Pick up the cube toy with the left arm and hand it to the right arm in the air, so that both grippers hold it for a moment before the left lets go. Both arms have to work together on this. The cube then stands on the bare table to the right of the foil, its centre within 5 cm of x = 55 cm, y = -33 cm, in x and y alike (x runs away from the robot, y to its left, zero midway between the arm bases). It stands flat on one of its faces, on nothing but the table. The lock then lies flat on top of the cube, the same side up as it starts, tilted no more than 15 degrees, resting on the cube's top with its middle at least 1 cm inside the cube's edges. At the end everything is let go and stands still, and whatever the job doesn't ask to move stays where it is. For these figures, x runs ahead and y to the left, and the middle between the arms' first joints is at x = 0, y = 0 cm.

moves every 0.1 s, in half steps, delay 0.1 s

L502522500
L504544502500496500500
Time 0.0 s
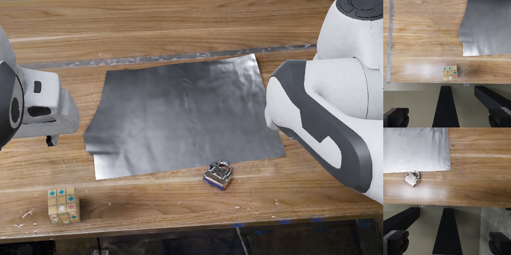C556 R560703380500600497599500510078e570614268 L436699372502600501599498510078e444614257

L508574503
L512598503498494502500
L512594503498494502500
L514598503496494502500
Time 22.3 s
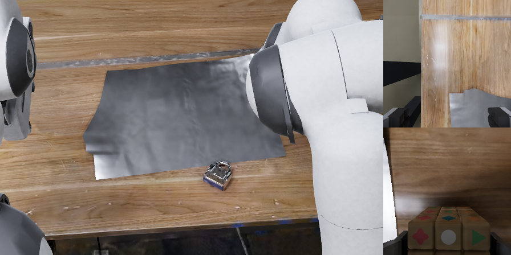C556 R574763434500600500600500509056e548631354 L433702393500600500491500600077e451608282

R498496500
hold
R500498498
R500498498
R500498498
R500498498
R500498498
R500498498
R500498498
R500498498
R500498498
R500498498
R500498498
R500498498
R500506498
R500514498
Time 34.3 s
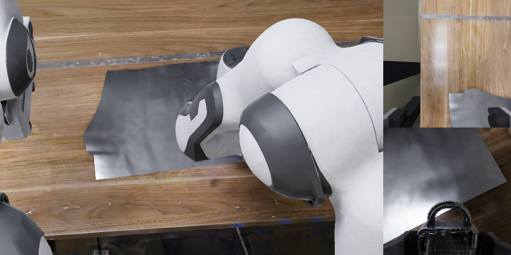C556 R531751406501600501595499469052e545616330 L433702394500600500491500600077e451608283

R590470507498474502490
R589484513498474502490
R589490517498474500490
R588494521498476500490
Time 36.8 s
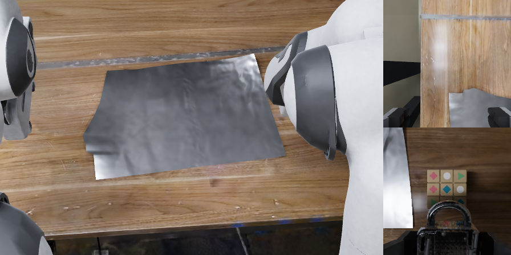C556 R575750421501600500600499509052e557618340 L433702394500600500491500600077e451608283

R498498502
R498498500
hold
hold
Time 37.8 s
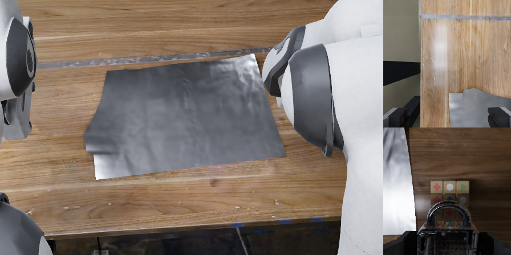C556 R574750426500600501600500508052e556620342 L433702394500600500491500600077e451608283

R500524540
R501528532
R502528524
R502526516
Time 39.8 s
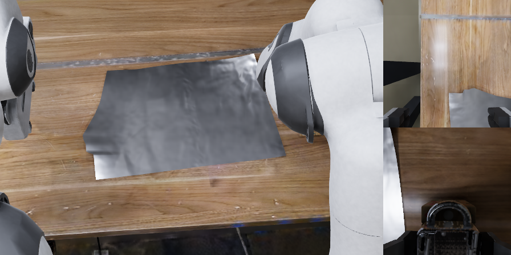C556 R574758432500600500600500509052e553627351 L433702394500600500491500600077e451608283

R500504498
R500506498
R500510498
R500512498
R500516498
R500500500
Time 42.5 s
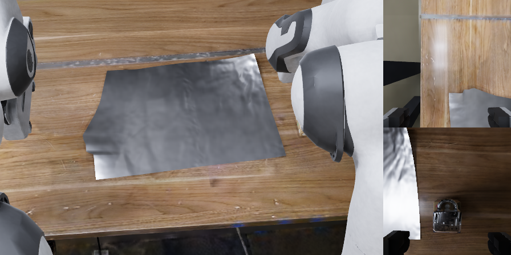C556 R573733432501600503600498510076e560616336 L433702394500600500491500600077e451608283

R487462448496502504500
R490486459
R494500465494502501500
R493502471494502499500
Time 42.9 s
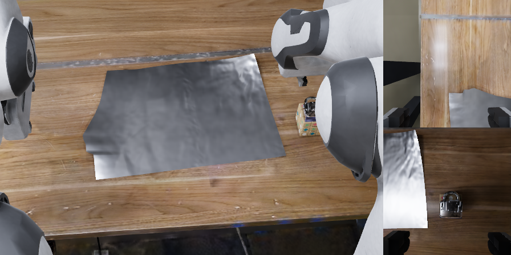C556 R573728429500600503600500509076e563613329 L433702394500600500491500600077e451608283

R493500473
R494496479
R495494485
R499494492
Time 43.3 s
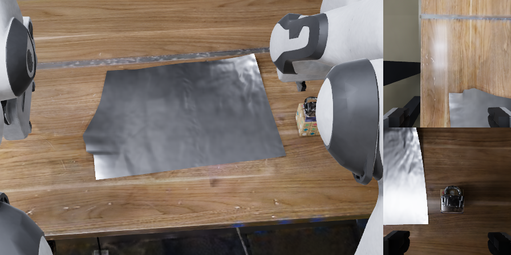C556 R572729426500600501600499509076e563612328 L433702394500600500491500600077e451608283

R500496496
hold
hold
hold
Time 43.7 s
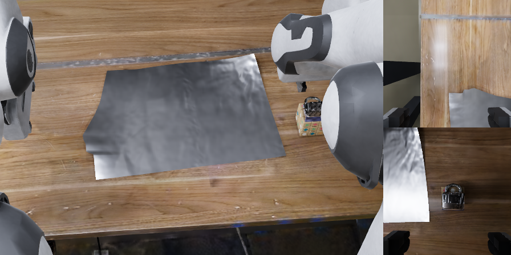C556 R572728425500600501600500509076e564612327 L433702394500600500491500600077e451608283

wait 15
R500500504
R500498504
R502498504
hold
hold
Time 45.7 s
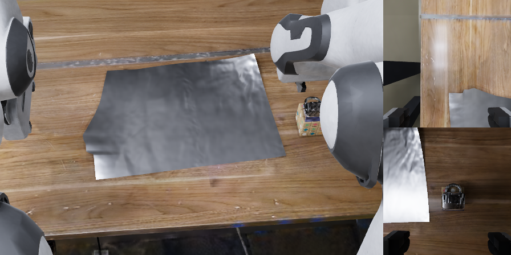C556 R572728426500600501600500509076e564612327 L433702394500600500491500600077e451608283

hold
hold
hold
hold
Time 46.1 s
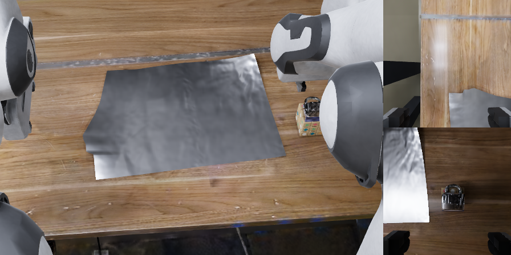C556 R572728426500600501600500509076e564612327 L433702394500600500491500600077e451608283

hold
hold
hold
hold
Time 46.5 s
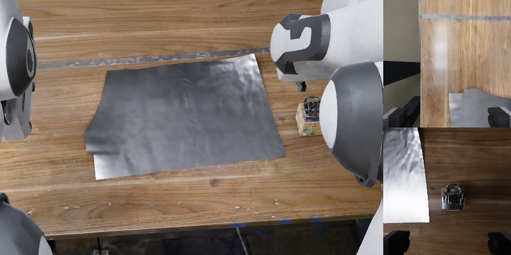C556 R572728426500600501600500509076e564612327 L433702394500600500491500600077e451608283

done
